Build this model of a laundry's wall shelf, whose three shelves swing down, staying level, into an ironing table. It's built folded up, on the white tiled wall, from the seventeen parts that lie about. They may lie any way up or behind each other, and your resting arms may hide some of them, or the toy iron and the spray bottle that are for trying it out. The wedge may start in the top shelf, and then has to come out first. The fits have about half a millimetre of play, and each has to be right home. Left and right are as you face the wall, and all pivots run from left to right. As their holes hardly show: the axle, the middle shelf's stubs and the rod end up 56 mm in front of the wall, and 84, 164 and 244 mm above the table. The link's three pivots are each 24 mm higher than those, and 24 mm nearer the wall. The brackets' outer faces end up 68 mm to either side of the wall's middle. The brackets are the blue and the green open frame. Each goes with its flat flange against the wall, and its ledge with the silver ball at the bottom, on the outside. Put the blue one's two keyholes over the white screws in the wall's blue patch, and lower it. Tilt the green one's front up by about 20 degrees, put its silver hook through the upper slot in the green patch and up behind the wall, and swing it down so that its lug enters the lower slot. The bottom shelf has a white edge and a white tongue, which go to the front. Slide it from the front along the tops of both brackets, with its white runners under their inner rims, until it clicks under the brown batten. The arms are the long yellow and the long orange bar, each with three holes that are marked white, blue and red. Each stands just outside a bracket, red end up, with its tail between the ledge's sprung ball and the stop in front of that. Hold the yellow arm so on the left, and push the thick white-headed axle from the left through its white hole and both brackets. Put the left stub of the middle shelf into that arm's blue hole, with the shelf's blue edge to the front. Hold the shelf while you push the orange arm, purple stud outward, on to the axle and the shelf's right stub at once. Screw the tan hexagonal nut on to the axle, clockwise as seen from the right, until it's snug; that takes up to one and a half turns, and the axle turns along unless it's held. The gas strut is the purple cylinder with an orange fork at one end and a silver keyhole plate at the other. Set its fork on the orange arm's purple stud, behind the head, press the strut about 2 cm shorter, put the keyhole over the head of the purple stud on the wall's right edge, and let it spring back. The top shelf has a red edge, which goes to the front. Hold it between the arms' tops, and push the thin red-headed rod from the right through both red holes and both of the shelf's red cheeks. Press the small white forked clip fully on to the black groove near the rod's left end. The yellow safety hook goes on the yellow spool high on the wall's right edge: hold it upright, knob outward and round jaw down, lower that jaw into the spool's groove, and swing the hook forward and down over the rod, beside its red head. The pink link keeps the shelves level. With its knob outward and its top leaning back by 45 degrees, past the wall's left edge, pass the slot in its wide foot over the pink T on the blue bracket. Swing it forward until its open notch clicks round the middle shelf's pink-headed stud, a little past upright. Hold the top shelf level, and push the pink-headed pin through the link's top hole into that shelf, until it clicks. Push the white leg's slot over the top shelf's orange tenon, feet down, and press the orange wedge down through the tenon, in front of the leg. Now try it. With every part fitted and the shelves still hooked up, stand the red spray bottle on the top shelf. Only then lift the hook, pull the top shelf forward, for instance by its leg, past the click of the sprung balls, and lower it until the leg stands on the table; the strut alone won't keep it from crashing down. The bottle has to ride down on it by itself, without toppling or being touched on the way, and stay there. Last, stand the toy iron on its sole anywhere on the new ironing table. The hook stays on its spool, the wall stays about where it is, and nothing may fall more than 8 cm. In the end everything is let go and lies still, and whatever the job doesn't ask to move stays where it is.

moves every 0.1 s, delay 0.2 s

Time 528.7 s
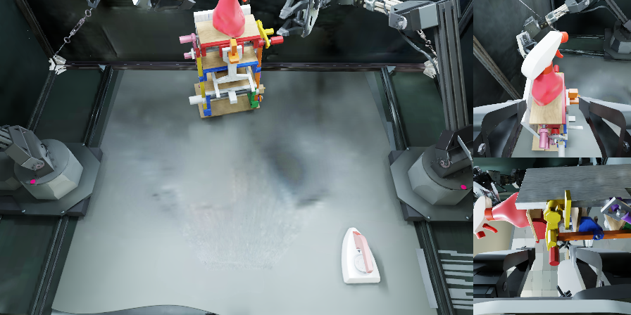C557 R526641438425498434499400504039 L479601410577556531472485595060

L506511491507486497500
L507512491507486498500
L508513491507486498500
L509515491507485498500
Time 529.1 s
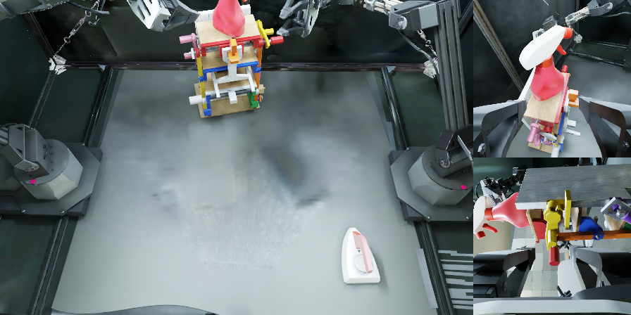C557 R526641438425498434499400504039 L479605406571550549452484586060

L512519491508483499500
L513521491508481499500
L514523490508480498500
L514523491508480497500
